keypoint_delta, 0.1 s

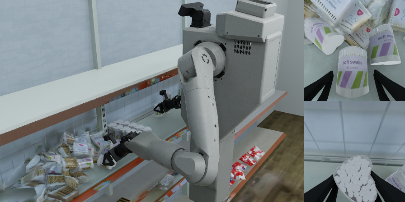R 36 849 2187, -75 42 51, 55 -1 83, 50. L -210 877 1551, -61 70 37, 53 0 85, 75. Camera 913, 0 34 94, 100 0 0

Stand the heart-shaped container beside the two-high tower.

R501516501504500506498500496 L494511501503501505497501498
